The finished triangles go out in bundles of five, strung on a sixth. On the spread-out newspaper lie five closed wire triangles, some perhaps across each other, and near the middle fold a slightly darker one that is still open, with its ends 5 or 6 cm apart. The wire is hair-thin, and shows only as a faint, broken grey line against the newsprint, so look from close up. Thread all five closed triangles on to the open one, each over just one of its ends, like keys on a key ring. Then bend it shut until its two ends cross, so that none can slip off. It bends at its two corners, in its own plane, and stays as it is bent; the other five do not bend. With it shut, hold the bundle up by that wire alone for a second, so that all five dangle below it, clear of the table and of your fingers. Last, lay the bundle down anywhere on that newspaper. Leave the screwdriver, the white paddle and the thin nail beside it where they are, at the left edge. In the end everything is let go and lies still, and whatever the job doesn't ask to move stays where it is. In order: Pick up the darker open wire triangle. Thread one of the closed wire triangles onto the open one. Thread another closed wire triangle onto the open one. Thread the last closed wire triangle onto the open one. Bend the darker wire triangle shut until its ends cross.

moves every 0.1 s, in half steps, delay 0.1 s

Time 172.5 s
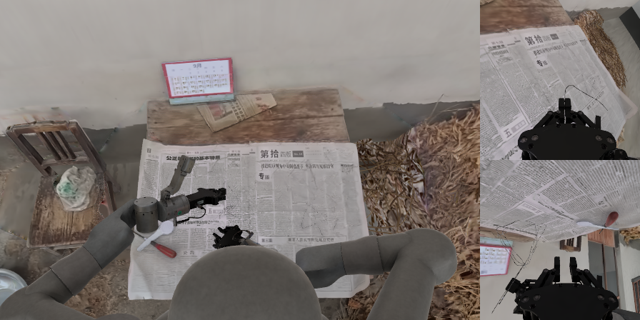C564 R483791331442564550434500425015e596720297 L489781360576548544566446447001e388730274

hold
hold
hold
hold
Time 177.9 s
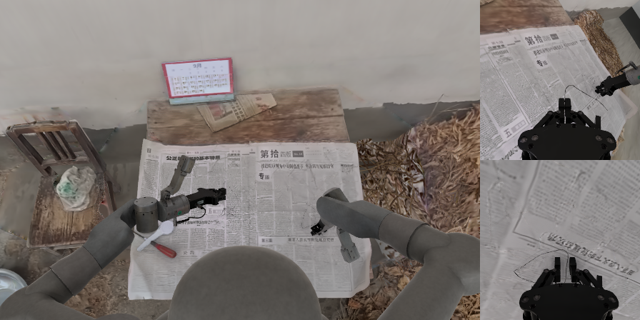C564 R568824339500600500409500458012e608708292 L489781360576548544566446447001e388730274

R496512494500500500495
R494512492500500500495
R494510490
R493458488
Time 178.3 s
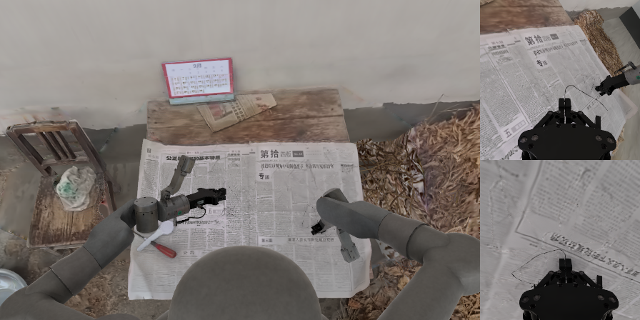C564 R569824340501600501409501458001e608708292 L489781360576548544566446447001e388730274

R493410488
R502426508
R503474512e506480500
Re498490504
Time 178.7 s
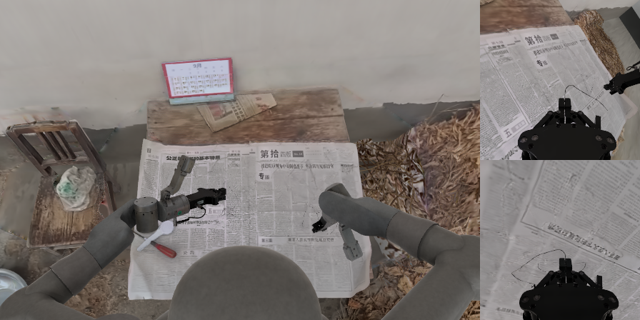C564 R568813339500600500409500458001e611703290 L489781360576548544566446447001e388730274

hold
hold
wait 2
R482482495504504508500
R465462490511508516500
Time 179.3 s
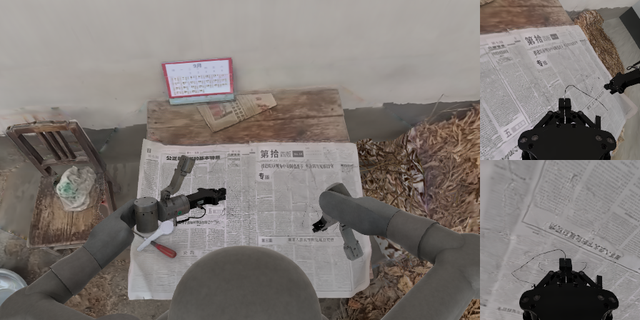C564 R567813339499600501409500458001e612702289 L489781360576548544566446447001e388730274

R437444485519512523500
R411436480523516529500
R397438473524514533500
R396442471522514533500
